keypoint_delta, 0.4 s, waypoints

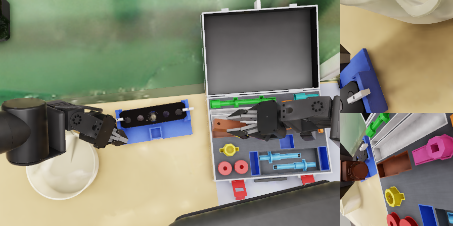R 162 784 91, -77 64 -5, -9 -18 -98, 26. L -133 853 62, 47 87 -19, 36 1 93, 0. Camera 904, 0 99 15, 100 0 0

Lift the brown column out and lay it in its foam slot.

R498508493505504475514519525 L500500500500500500500500500
